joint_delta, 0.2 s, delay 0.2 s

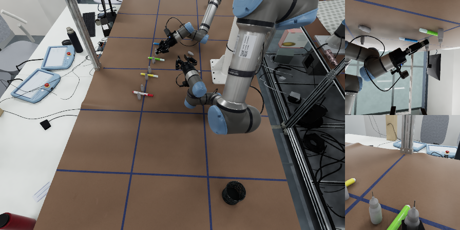R joints 21 -65 75 -23 55 46, 546 -159 47, 81 29 -51, 34 -94 2, 20. L joints -19 -109 -79 -213 -84 -196, 357 109 212, 33 -95 -3, 95 33 -2, 40. Camera 383 1114 1006, 2 -57 -82, -100 -3 0

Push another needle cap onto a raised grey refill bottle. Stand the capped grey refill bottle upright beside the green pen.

R499506483511499500480 L499516464569472545501
